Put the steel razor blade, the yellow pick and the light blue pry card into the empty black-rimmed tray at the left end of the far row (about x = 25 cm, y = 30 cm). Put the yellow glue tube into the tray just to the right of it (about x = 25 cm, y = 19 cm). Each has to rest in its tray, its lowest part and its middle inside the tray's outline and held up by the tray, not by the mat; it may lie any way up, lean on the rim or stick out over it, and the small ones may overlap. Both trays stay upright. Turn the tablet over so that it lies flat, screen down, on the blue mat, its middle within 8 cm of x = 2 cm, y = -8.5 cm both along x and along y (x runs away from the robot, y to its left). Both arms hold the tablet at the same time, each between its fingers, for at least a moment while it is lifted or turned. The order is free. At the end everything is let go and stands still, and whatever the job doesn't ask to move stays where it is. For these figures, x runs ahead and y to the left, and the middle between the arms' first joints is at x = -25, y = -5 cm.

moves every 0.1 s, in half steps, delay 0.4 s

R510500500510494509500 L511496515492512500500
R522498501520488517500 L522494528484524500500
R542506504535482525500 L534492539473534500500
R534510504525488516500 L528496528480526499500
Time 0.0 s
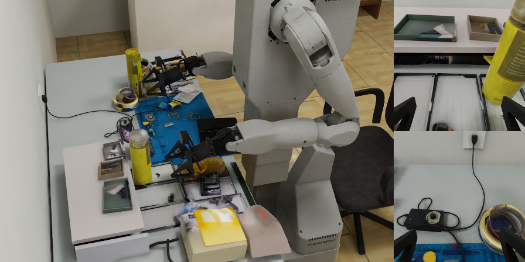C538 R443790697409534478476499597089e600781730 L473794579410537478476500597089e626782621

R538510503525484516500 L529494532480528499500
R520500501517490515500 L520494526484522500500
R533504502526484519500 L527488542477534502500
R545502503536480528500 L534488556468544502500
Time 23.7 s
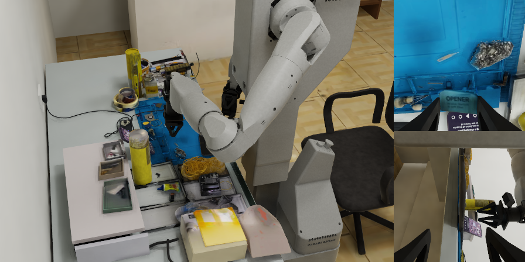C538 R529825699479500402500400500059e573737808 L474806639494600498514499401038e524741543

L540500279497476503500e664424396
L526502271497474503500e656422409
L510506268497474503500e645424423
L486508266497474505500e622432440
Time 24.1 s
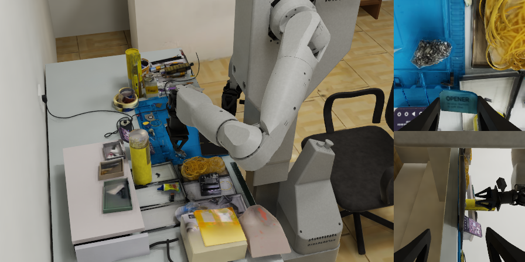C538 R529825699479500402500400500059e573737808 L478806617492600498523500403038e540735528

L466512271495472505500e595442456
L451518282493474502500e565458471
L450520319493478502500
L460536393498486501500
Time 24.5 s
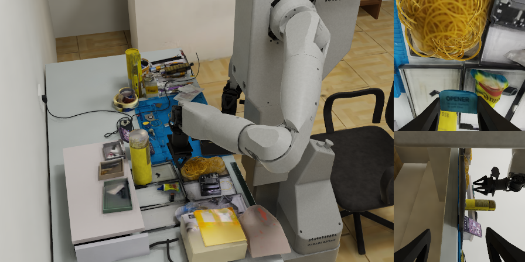C538 R529825699479500402500400500059e573737808 L479806593490600498532502405038e557727518

L470552445
L484564473
L495564488
L501550496
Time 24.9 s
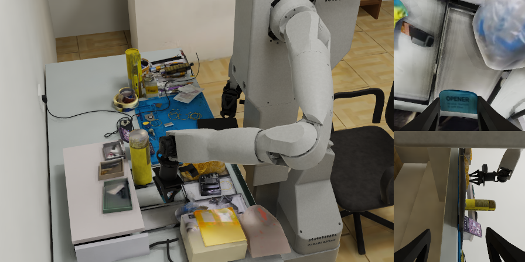C538 R529825699479500402500400500059e573737808 L470809554488599493548500412038e568720512

L502536500
L500518500500500500514
L500508500500500500508
hold
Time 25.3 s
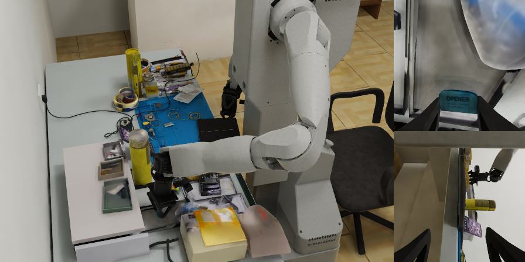C538 R529825699479500402500400500059e573737808 L466820548488599494549500413038e566723514

L500504498
L500504498
hold
hold
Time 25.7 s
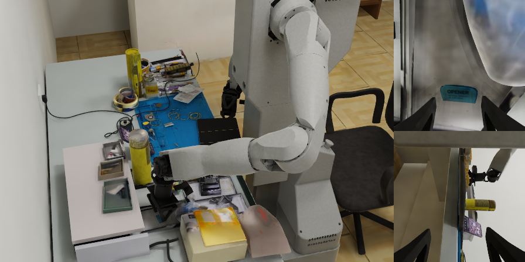C538 R529825699479500402500400500059e573737808 L466823549488599494548501412047e565724515

hold
hold
hold
hold
